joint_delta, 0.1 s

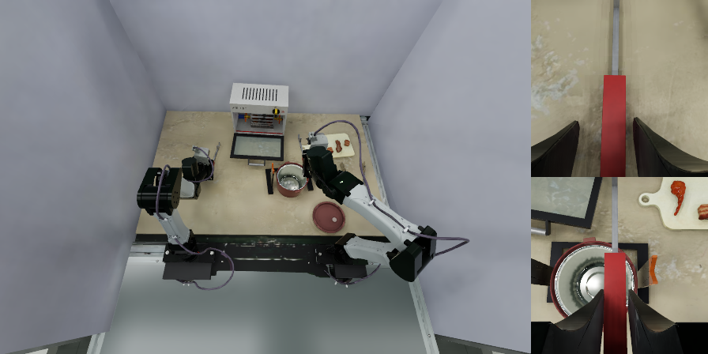R joints 39 66 56 -26 26 17, 302 -150 233, 84 12 -52, 14 -99 0, 18. L joints 1 104 28 48 10 6, 398 283 20, 87 -17 -47, -19 -98 -1, 47. Camera -156 20 979, 47 -1 -88, 1 -100 2

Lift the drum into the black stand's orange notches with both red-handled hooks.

R500500500500500500482 L495501500502503498501
